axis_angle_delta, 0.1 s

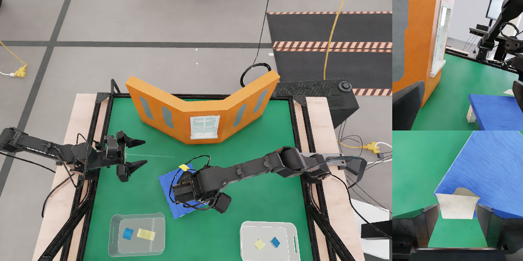R -113 -9 101, 7 7 -100, 50 86 9, 52. L 19 204 183, 22 -98 -3, -95 -22 22, 80. Camera -286 3 1023, 42 1 -91, 2 -100 -1

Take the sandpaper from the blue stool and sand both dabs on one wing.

right position: 0.2 -0.6 -0.4; rotation: -0.11 0.13 -0.99 17.9; gripper: 4.5
left rotation: -0.24 0.94 -0.24 0.1
